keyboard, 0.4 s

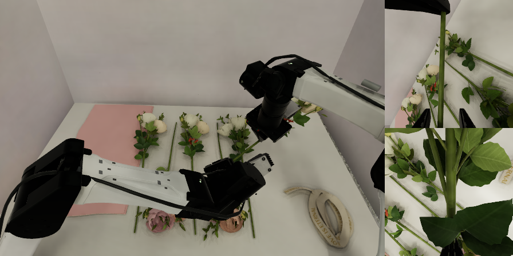R 207 495 519, 6 96 27, 62 17 -76, 4. L 105 523 439, 23 38 89, 50 74 -45, 31. Camera 691, 1 66 75, 100 -1 0

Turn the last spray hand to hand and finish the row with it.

R> x4 L> a1 f2 w1
